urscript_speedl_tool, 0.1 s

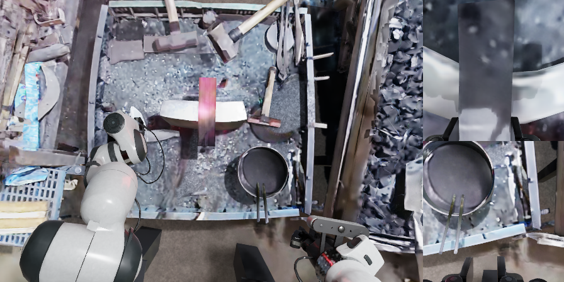R 264 711 -200, 3 99 13, 99 -1 -17, 26. L -311 1115 107, -3 100 -2, -3 2 100, 51. Camera 1160, 0 100 8, 100 0 0

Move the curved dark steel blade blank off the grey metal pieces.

speedl(in_tool([0.005, -0.055, 0.099, 0.00, -0.43, -0.04]), a=5) # right
rq_move(181) # right
speedl(in_tool([-0.157, -0.110, 0.004, 0.00, -0.02, -0.03]), a=5) # left
rq_move(223) # left
